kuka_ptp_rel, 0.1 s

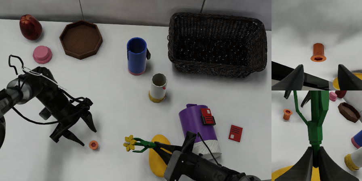R joints 30 99 -16 -32 -57 -22, 239 -58 112, 48 79 -39, 84 -29 45, 9. L joints -8 115 -65 -37 68 -37, 272 142 59, -33 -49 -80, 82 -57 2, 43. Camera 16 -16 951, 41 3 -91, 7 -100 0

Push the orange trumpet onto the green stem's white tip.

R: GRIP(0.0)
L: PTP_REL {A1 -0.21, A2 0.05, A3 0.26, A4 -0.21, A5 -0.35, A6 0.08}
L: GRIP(41.7)
